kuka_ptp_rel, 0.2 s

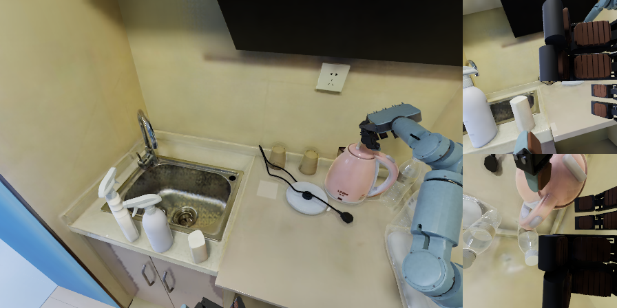R joints 150 -90 -58 -65 -6 41 -52, 643 -485 258, -19 -32 -93, -81 58 -3, 53, tips -74 -70 111, -84 -133 118, -62 -145 116, -14 -82 62, 6 -92 53. L joints -56 -83 -70 122 -67 -60 -10, 225 60 111, 97 15 -17, 17 -98 8, 93, tips -76 63 115, -95 168 113, -72 180 110, -12 82 60, 8 92 53. Torso joints 191. Base. Camera 57 1 686, 78 0 -63, 0 -100 0

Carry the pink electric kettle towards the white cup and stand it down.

R: PTP_REL {A1 0.21, A2 0.16, A3 2.13, A4 0.25, A5 0.12, A6 0.52, A7 -2.05}
R: GRIP(55.0)
L: GRIP(96.4)
